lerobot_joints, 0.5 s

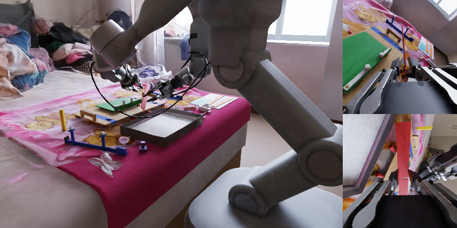R joints -160 -80 53 104 42 -39 58, 438 31 98, 74 48 -48, 31 40 86, 29. L joints 28 -47 28 -82 -58 30 35, 485 25 133, 17 -80 -57, -74 -49 47, 22. Camera -461 948 466, 59 -73 -33, -78 -63 0
{"right_j1.pos": -159.7, "right_j2.pos": -80.2, "right_j3.pos": 53.3, "right_j4.pos": 104.5, "right_j5.pos": 41.8, "right_j6.pos": -39.2, "right_j7.pos": 57.8, "right_grip.pos": 29, "left_j1.pos": 27.8, "left_j2.pos": -47.3, "left_j3.pos": 27.5, "left_j4.pos": -81.8, "left_j5.pos": -57.9, "left_j6.pos": 30.0, "left_j7.pos": 34.5, "left_grip.pos": 22}

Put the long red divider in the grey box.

{"right_j1.pos": -160.3, "right_j2.pos": -80.6, "right_j3.pos": 53.2, "right_j4.pos": 103.7, "right_j5.pos": 41.8, "right_j6.pos": -39.3, "right_j7.pos": 58.4, "right_grip.pos": 15, "left_j1.pos": 27.2, "left_j2.pos": -46.9, "left_j3.pos": 28.6, "left_j4.pos": -81.8, "left_j5.pos": -58.8, "left_j6.pos": 29.6, "left_j7.pos": 34.1, "left_grip.pos": 22}
